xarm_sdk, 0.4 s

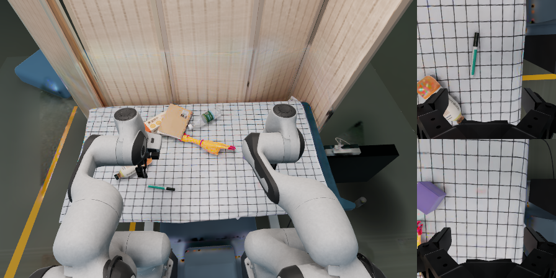R 335 -245 305, 2 -1 -100, -100 -4 -2, 85. L 325 249 294, -4 1 -100, -100 2 4, 85. Camera -163 -13 1219, 56 0 -83, -1 -100 -1
right.set_servo_cartesian([334.8, -244.6, 304.6, -179.1, -0.5, -87.9])
right.set_gripper_position(849)
left.set_servo_cartesian([325.4, 249.3, 293.7, 177.9, 0.8, -91.4])
left.set_gripper_position(850)

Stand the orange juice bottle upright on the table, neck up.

left.set_servo_cartesian([354.7, 255.4, 273.9, 178.3, -4.4, -87.3])
